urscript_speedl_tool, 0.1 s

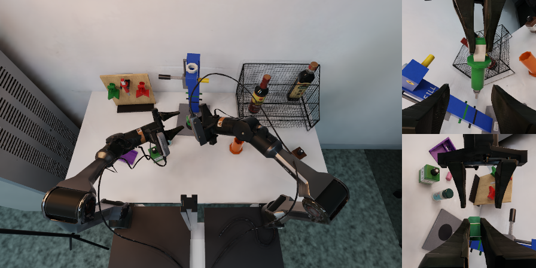R -15 659 379, -69 60 41, -29 -74 61, 14. L -71 683 404, 86 12 50, 24 77 -59, 50. Camera 965, 2 89 46, 100 -2 0

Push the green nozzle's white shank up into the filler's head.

speedl(in_tool([0.002, 0.010, -0.003, 0.00, 0.00, 0.00]), a=5) # right
rq_move(254) # right
speedl(in_tool([0.000, 0.000, 0.000, 0.00, 0.00, 0.00]), a=5) # left
rq_move(126) # left
